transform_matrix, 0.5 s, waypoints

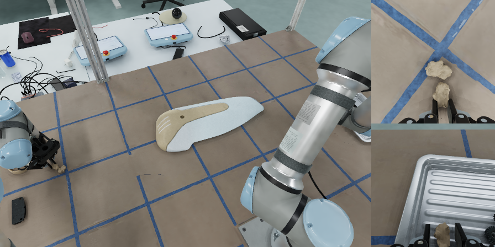R 375 -969 26, 0 -67 -74, -100 -1 0, 33. L 607 288 13, 0 0 -100, -62 79 0, 16. Camera -3 1 828, 56 -26 -79, -41 -91 0
right matrix: 0.009 -1.000 0.003 0.375 -0.743 -0.009 -0.669 -0.969 0.669 0.004 -0.743 0.026; gripper: 0.033
left matrix: -0.788 -0.616 0.001 0.607 -0.616 0.788 0.002 0.288 -0.002 0.001 -1.000 0.013; gripper: 0.016

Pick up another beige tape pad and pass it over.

right matrix: 0.009 -1.000 0.004 0.375 -0.744 -0.009 -0.668 -0.970 0.668 0.003 -0.744 0.029
left matrix: -0.788 -0.616 0.000 0.606 -0.616 0.788 0.001 0.288 -0.001 0.001 -1.000 0.019; gripper: 0.000
